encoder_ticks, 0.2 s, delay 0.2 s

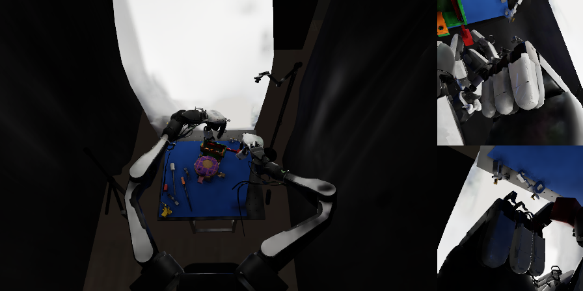R joints -22 -64 65 97 37 -122, 522 -128 81, 22 81 -54, -95 30 7, 18, tips 47 96 65, 49 51 71, 27 75 4, 40 74 -11, 54 71 -26. L joints -2 -99 120 -48 47 109, 549 -16 166, -61 -41 -68, 59 -81 -4, 15, tips 31 -95 70, 28 -56 72, 13 -73 13, 26 -76 -3, 41 -77 -15. Camera -139 -24 1206, 53 0 -85, 0 -100 0
1802,1314,2783,3146,2470,664,18,47,96,65,49,51,71,27,75,4,40,74,-11,54,71,-26,2028,919,3419,1500,2578,3287,15,31,-95,70,28,-56,72,13,-73,13,26,-76,-3,41,-77,-15

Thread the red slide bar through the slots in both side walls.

1813,1292,2792,3157,2487,652,0,47,96,65,49,51,71,27,75,4,40,74,-11,54,71,-26,2028,919,3419,1500,2578,3287,20,31,-95,69,28,-56,72,13,-73,13,26,-76,-3,41,-77,-15
